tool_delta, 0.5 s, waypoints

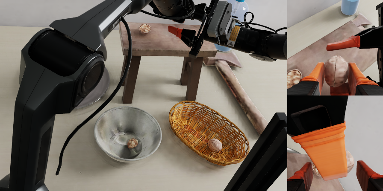R 149 433 704, -92 3 39, 32 -52 79, 58. L 141 415 696, 37 70 61, 87 -3 -49, 31. Camera 704, 10 71 70, 99 -14 0

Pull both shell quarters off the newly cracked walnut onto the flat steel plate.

R499502500499501507500 L500500500500500500493
